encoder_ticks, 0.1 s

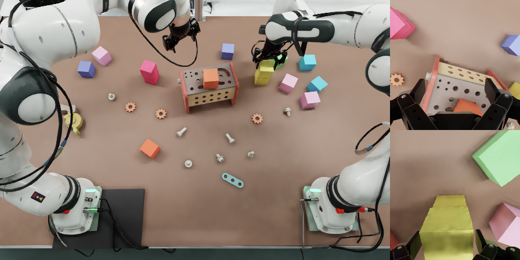R joints -1 37 23 -96 -8 117 29, 577 -309 95, -25 2 -97, -9 -100 0, 80. L joints -27 26 -17 -89 12 122 -77, 563 74 270, 14 -7 -99, 50 -86 13, 88. Camera -87 27 1040, 35 0 -94, 0 -100 0
2033,2465,2309,961,1955,3375,2378,80,1745,2339,1858,1040,2181,3434,1172,88

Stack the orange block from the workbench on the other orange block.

2033,2465,2309,961,1955,3375,2378,80,1707,2366,1844,1086,2219,3399,1219,88
